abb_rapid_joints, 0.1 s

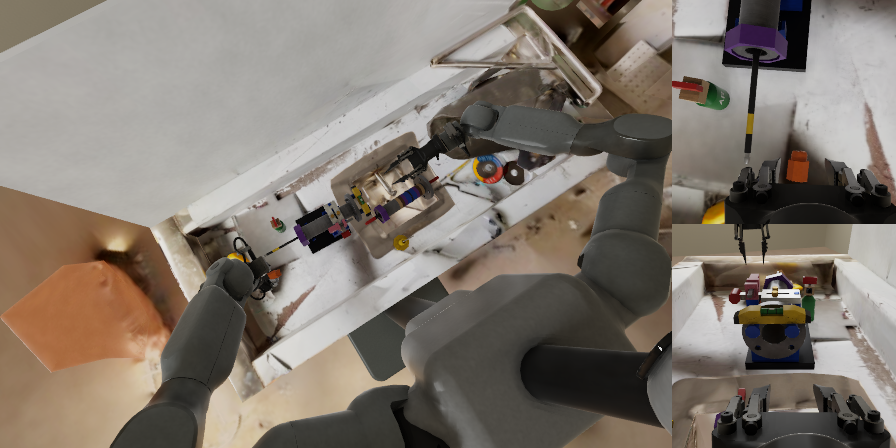R joints 1 28 -67 77 56 20 -56, 452 -147 140, 3 88 -47, 100 -3 0, 46. L joints 109 41 -36 -104 -47 9 33, 382 344 145, 3 -17 -99, -100 -4 -2, 48. Camera 264 182 1069, 16 -9 -98, -52 -85 0
T_ROB_R: MoveAbsJ [1.4,27.6,-67.5,77.3,55.8,19.6,-56.1], vmax, fine, tool0;
T_ROB_R: g_MoveTo 46.2;
T_ROB_L: MoveAbsJ [108.8,41.3,-35.8,-104.3,-47.0,9.2,32.7], vmax, fine, tool0;
T_ROB_L: g_MoveTo 48.3;

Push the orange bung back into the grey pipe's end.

T_ROB_R: g_MoveTo 46.0;
T_ROB_L: MoveAbsJ [119.1,42.6,-37.3,-96.6,-43.1,3.2,30.8], vmax, fine, tool0;
T_ROB_L: g_MoveTo 49.2;
